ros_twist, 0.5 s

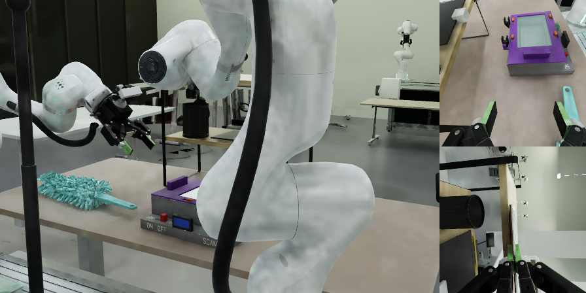R 524 54 353, 96 24 -12, 12 3 99, 5. L 415 179 148, -5 -78 -62, -100 7 0, 86. Camera -639 -652 458, 85 47 -22, 49 -87 0

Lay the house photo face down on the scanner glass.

right_twist: {linear: {x: -0.106, y: -0.001, z: 0.010}, angular: {x: 0.00, y: 0.00, z: 0.00}}
right_gripper: {position: 0.000}
left_twist: {linear: {x: 0.000, y: 0.000, z: 0.000}, angular: {x: 0.00, y: 0.00, z: 0.00}}
left_gripper: {position: 0.086}
